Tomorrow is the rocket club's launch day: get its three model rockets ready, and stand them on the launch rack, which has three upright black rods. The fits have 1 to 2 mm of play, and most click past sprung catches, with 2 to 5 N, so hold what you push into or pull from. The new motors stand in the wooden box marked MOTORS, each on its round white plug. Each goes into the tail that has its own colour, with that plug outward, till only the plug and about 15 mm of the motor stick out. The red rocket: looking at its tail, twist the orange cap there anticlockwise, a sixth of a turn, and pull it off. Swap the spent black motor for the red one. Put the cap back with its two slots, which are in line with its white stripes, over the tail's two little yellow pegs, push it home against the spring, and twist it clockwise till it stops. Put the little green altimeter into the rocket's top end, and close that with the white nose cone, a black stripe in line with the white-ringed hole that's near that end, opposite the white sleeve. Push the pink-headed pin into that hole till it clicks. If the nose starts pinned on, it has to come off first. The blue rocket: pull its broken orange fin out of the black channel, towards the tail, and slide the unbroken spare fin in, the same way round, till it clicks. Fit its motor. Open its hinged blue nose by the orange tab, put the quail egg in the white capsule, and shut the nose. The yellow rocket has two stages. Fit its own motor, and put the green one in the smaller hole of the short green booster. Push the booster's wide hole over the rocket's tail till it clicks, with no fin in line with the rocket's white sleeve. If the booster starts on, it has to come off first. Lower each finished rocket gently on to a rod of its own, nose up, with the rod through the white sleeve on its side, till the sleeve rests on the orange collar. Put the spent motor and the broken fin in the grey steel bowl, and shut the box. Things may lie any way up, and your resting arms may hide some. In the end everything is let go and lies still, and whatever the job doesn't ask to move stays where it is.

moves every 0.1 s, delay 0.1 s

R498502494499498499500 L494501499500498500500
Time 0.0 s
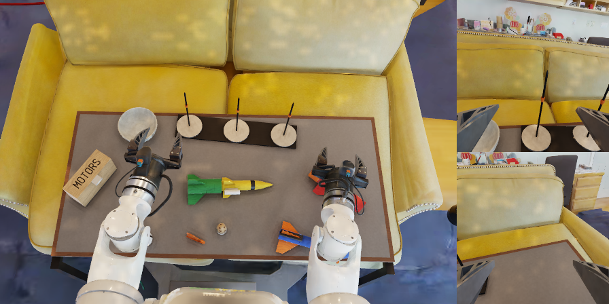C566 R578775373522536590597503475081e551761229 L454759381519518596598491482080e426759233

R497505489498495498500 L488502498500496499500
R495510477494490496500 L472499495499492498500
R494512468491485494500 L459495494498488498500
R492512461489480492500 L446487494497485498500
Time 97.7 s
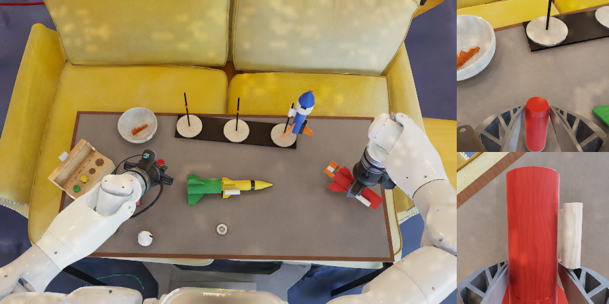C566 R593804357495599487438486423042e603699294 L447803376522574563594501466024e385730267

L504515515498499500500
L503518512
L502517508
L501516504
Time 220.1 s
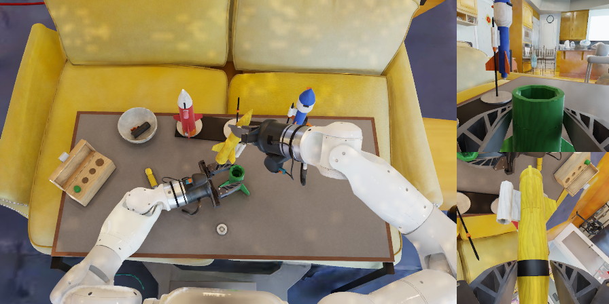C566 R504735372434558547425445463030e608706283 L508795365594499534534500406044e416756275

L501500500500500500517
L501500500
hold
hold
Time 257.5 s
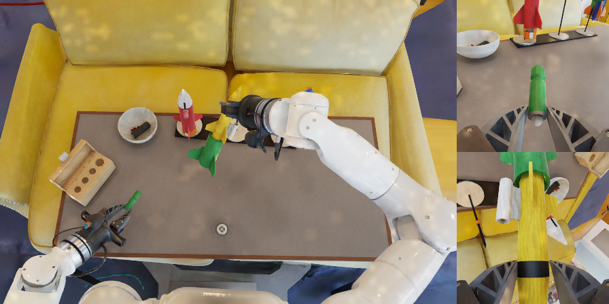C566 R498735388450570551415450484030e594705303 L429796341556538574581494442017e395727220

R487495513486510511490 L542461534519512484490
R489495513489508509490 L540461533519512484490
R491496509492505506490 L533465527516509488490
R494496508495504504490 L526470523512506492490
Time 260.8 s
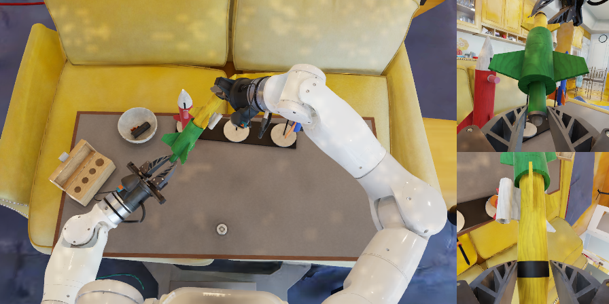C566 R492732395444571543425435510030e586704310 L462767365573489567567493426017e403748240

L503495503
L503496503
L504494504
L506493505
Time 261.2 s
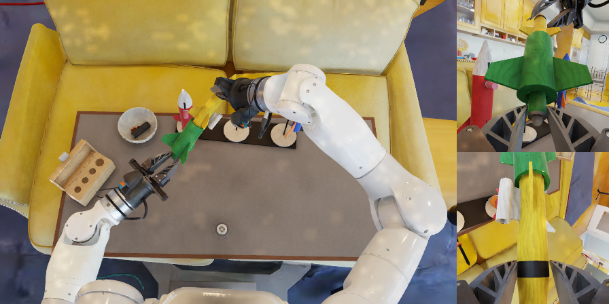C566 R492732395444571543425435510030e586704310 L463765366573489567567493426017e403749241

L506493505
L505494505
R498501499 L504493504
R497501498 L504492503
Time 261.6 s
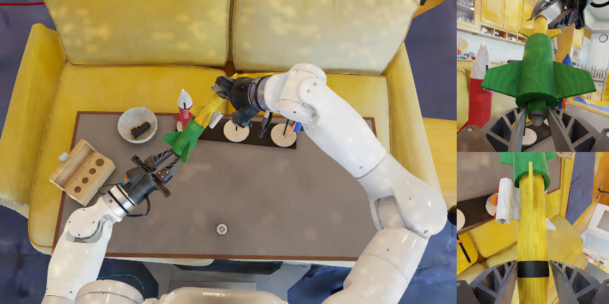C566 R493732395445571544425435510030e587704310 L465764368573490567567492426017e403749242

R496501497 L505491503
R496502496 L505490503
R495502495 L505490503
R494503494 L504490502
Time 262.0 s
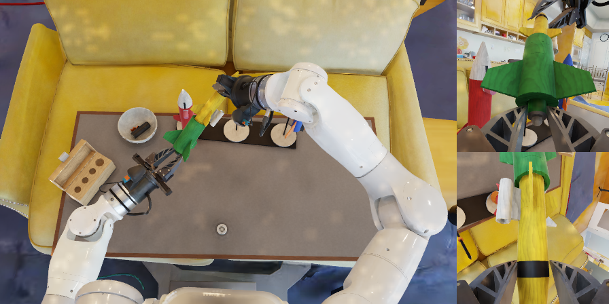C566 R493732396445571545425435510030e587704310 L466763369573490568567492426017e403749243

R494503494 L504490501
R494504493 L504490501
R494504493 L503491501
R494504493 L503491501
R494504493 L503491500
R493505493 L503491500
R493505493 L503491500
R497502497499499500490 L501495500501500500516
R500500500500500500490 L500500501500500500516
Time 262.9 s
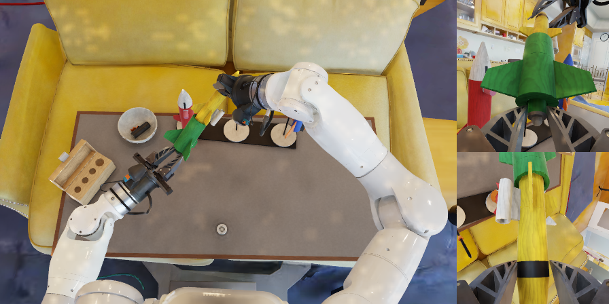C566 R493731396445570545425435510030e587704310 L466763369573490568567492426018e403749243

L496502496500500500512
L492503492
R501500502502499499490 L484506486500499500500
R500500503504498498490 L479508483499498500500
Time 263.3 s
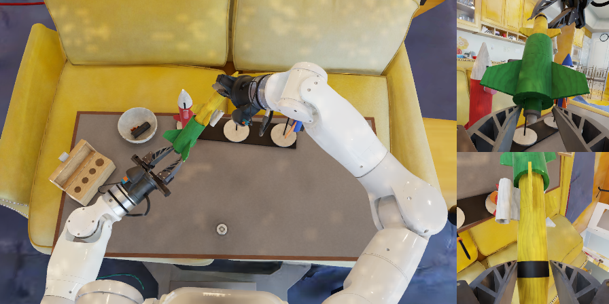C566 R493731396445570545425435510030e586704310 L465763368573490568567492426031e402749242

R499500503508495496490 L470511486495489500500
R498499502511491494490 L464509490492482500500
R498499500515488491490 L461508492489477500500
R497499499519487490490 L458507495488474500500
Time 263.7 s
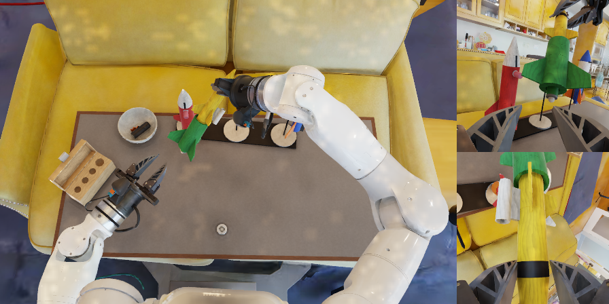C566 R493731397446568549420441494030e587704309 L451767363558497581580487442031e403744229

R496499498520485490490 L459506496488473499500
R496501497520485489490 L459506499488473499500
R498501500520485489490 L461506500488474500500
R497502501520485489490 L461506501488474500500
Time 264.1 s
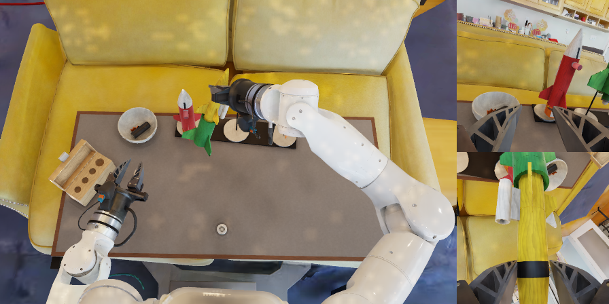C566 R491730397445562557416461461030e590705307 L432772364522514597596479481031e411742217

R499503509519486489490 L462505502489473499505
R499504512518486489490 L464505504489473499505
R503505520515489491490 L465505505489474499500
R505505525512492493490 L464505506489474499500
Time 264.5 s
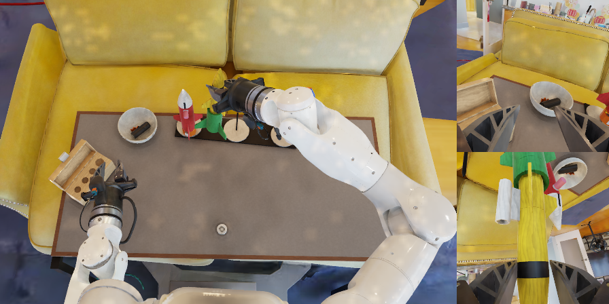C566 R490730400442555560422486439030e591706305 L417775365487530594596480520035e420747216

R511509522507496496490 L464506507489474499500
R515514515503499498490 L464507508489473499500
R516514510 L463509508489473499500
R512513505 L464510508489474499500
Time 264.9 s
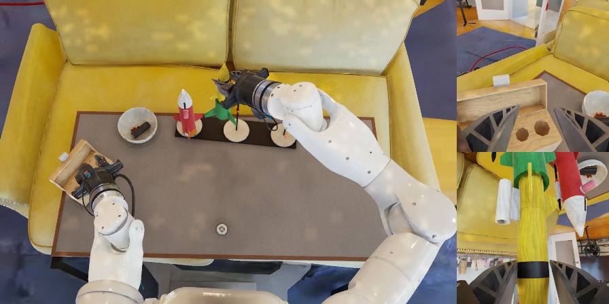C566 R494734408441552562427498432030e592705306 L398779367448547571577489563036e435761237

R507507503 L467511507490478499500
R504503502 L471511506491481499500
R502501502 L479509503494487499500
R502501501 L488507503497492499500
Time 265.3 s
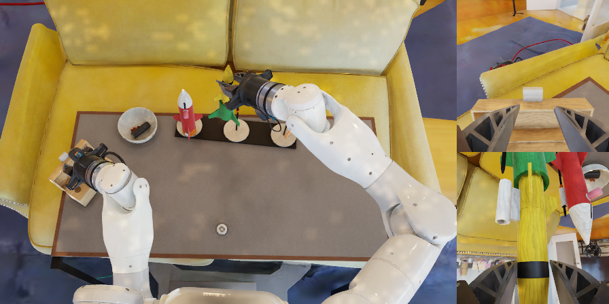C566 R496736408441552561427498432030e592705305 L385782370430555546554499584036e445765261

R502501501 L493504500498496500500
R502501501 L498502500
hold
hold
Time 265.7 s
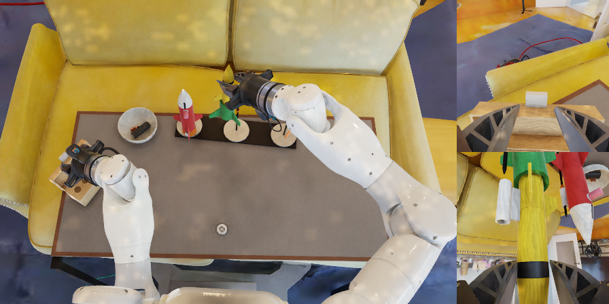C566 R496736409441552562427498432030e592705305 L383783370428556541550500587036e446765265

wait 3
R500503500
R500505500499500499490
R500507500
R499507501
R499505501
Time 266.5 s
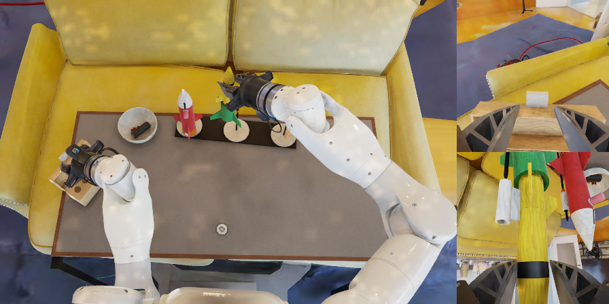C566 R496738409442554561427498432030e592705305 L383784370428556541550501587036e446765265

R499506499
R499506500
R499508500
R500508499
